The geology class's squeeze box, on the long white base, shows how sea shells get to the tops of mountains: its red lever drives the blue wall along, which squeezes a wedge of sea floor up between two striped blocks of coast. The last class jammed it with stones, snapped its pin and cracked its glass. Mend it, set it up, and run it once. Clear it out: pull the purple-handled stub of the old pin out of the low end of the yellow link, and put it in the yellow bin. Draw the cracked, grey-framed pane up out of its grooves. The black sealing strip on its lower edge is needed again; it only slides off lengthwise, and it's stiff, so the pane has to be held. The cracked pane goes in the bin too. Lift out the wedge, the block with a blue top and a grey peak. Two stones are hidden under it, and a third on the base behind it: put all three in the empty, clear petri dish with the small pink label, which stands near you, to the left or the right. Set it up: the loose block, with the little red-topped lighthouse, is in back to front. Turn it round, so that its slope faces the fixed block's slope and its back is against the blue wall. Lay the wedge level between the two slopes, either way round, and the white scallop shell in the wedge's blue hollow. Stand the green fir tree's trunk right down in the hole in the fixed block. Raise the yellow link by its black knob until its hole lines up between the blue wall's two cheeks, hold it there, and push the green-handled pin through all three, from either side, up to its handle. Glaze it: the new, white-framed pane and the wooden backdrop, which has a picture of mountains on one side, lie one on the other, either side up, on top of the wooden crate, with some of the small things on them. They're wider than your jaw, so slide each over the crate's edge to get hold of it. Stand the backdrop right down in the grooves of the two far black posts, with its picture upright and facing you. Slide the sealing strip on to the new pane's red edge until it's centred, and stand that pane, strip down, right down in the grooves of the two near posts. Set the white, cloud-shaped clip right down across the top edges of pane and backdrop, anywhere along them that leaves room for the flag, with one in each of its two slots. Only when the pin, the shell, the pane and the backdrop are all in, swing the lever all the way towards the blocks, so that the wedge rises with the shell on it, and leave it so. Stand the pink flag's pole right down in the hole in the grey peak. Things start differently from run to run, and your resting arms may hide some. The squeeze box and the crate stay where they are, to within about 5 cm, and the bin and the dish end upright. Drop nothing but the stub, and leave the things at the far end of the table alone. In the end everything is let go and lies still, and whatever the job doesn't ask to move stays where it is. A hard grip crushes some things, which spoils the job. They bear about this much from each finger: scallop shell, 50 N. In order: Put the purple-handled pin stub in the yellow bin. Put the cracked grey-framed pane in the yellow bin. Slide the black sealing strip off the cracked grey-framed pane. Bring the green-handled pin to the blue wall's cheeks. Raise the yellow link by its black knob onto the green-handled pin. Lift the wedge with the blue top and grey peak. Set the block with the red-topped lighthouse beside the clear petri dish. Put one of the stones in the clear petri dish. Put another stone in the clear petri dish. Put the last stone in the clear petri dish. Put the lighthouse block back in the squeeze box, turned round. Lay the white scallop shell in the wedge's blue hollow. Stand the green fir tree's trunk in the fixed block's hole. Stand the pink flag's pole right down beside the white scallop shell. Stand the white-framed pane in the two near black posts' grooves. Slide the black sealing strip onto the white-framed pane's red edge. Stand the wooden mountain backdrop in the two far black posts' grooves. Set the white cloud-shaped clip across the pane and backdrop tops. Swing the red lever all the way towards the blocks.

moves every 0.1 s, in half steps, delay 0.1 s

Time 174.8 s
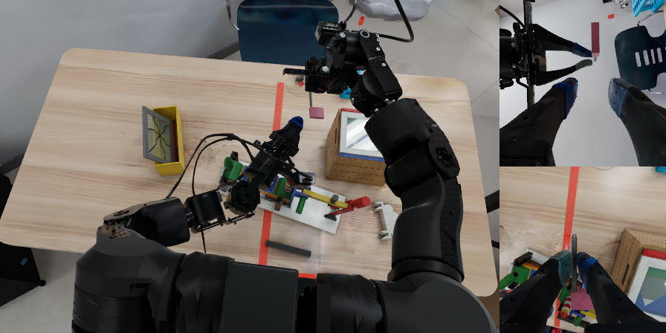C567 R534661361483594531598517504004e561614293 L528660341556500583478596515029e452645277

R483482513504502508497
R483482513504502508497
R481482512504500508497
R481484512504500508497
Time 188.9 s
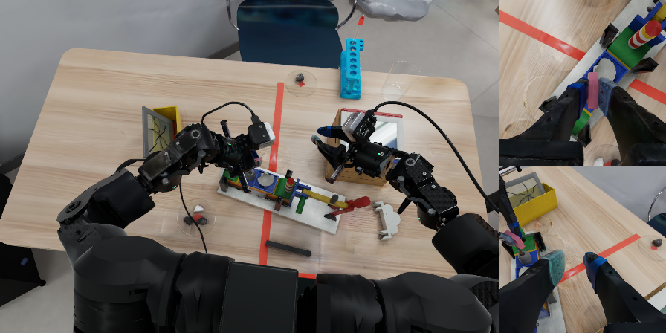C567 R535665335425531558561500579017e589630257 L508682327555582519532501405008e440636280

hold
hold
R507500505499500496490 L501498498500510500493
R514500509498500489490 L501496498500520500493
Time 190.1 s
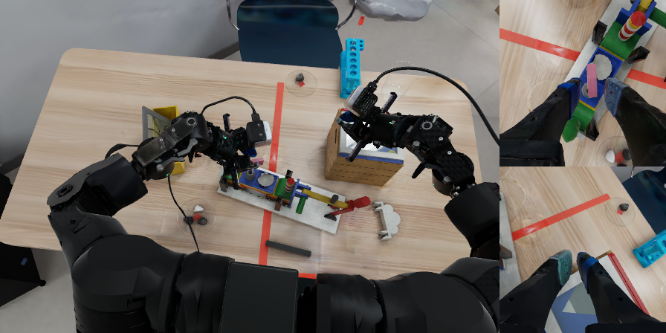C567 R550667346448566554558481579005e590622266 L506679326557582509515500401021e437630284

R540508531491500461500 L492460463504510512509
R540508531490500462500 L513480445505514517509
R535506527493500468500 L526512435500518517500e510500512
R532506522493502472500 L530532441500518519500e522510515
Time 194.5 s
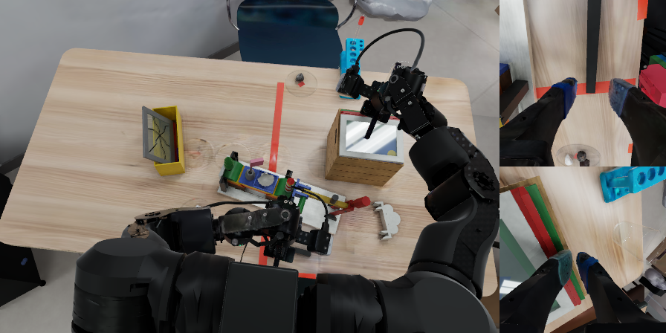C567 R571676357504592539538463585004e576618285 L522702285510599499473501404030e463648277

R501506473492498499500
R500508470490500498500
R503510469491500497500
R500512470490498498500
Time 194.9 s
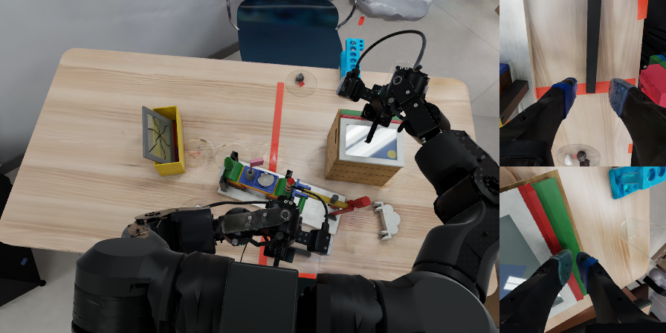C567 R570675354503593536538466586004e578617283 L522702285510599499473501404030e463648277

R502512471490498498500
R504512476491498497500
R504510478492498497500
R503510475492500497500
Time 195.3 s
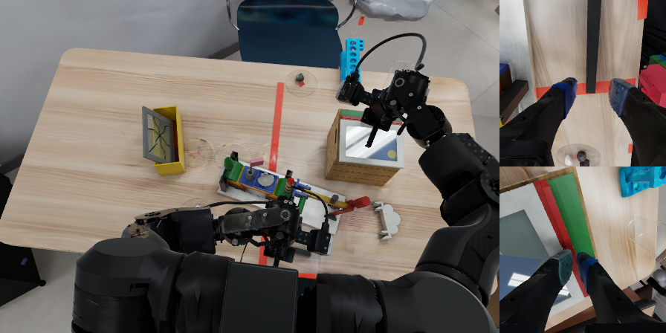C567 R569675351502595532538469587004e580617282 L522702285510599499473501404030e463648277

R504512478492500497500
R502512482492500497500
R502512482494500498500
R504512484
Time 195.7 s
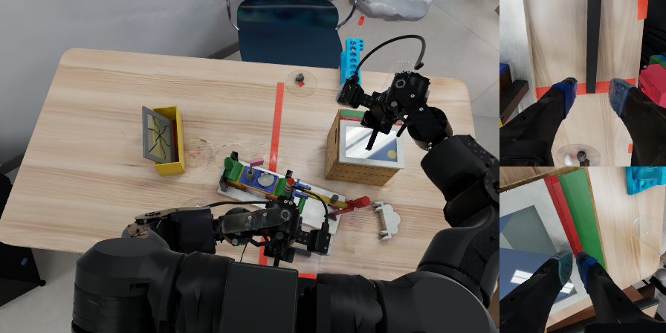C567 R569675348503595530538471588004e581617281 L522702285510599499473501404030e463648277

R504510489
R505510491
R505510491
R505510491
R505510491
R505510491
R503508492
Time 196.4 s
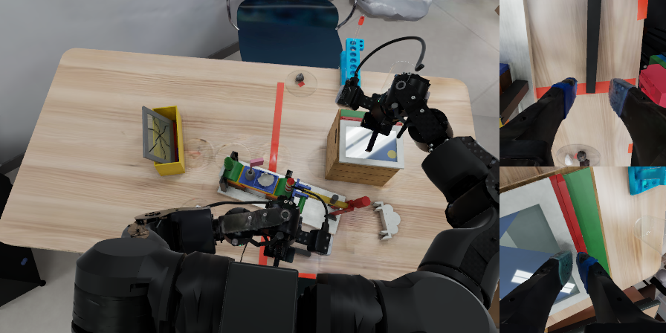C567 R569675348502595530538471588004e582617281 L522702285510599499473501404030e463648277

R504504495
R506498496
R506492506499500497500
R507486517503500497500
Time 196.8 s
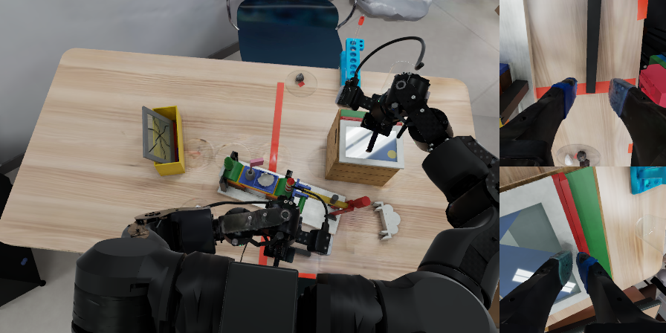C567 R569676347502596529538473588004e581616281 L522702285510599499473501404030e463648277

R509488529506500496500
R503492533507498498500
R501492532507498498500
R503494520
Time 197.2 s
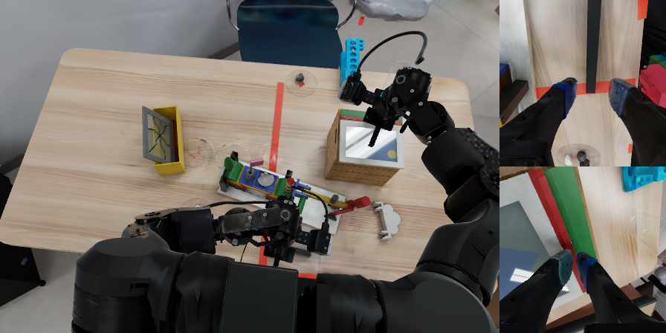C567 R571675351504595531538470588004e580614283 L522702285510599499473501404030e463648277

R500496517
R500498519504500499500
R500502519
R500500517504498499500
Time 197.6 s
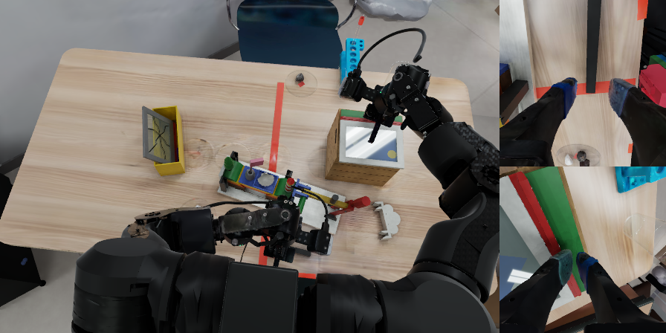C567 R572676354505595532538469587004e578613285 L522702285510599499473501404030e463648277

R498502510
R500506506
R498502506
R496500505
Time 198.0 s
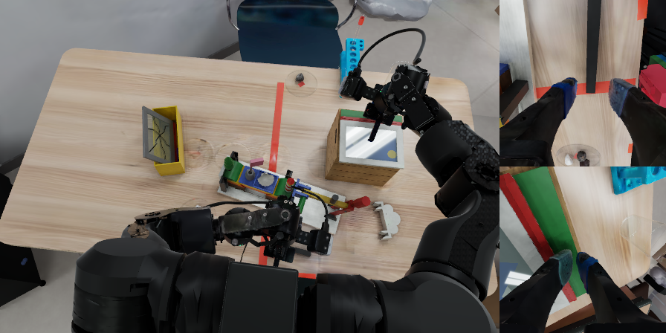C567 R572677355505594533538467587004e576614286 L522702285510599499473501404030e463648277

R496498505
R497498503
R497498503
R497498503
R497498503
hold
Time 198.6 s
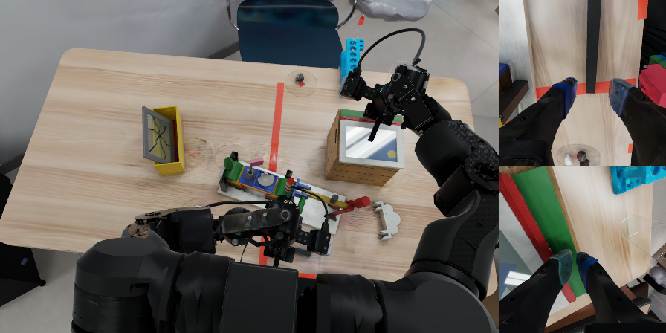C567 R572677355505594533538467587004e576614286 L522702285510599499473501404030e463648277

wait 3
R499498497
R498500495499502502500
R498500489497502503500
R504502484
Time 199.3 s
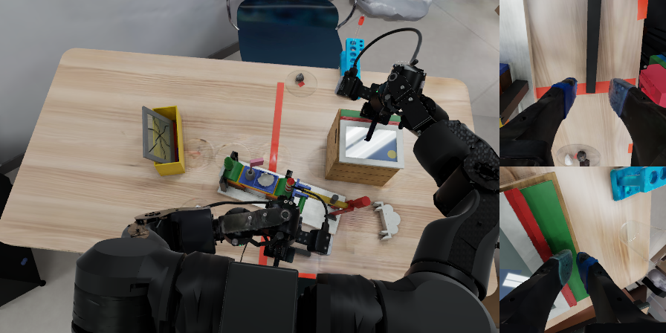C567 R570677355504594534537467587004e576614286 L522702285510599499473501404030e463648277

R502500484495502502500
R499502480495500502500
R499502478495500502500
R500504477492502504500
